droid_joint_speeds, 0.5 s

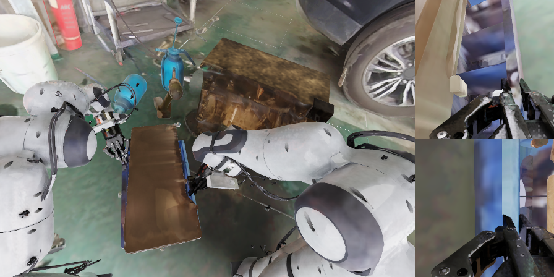R joints 28 0 -6 -151 45 133 -29, 313 -74 107, -32 44 -84, -13 86 50, 12. L joints -6 45 10 -89 -27 78 13, 469 218 101, -74 -38 -55, -16 90 -41, 15. Camera 3 0 920, 58 -16 -80, -9 -99 14

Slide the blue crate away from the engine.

[-0.01, 0.01, 0.01, -0.02, 0.03, 0.03, -0.03, 0.68, -0.01, 0.02, 0.00, 0.04, 0.01, 0.00, 0.01, 0.68]
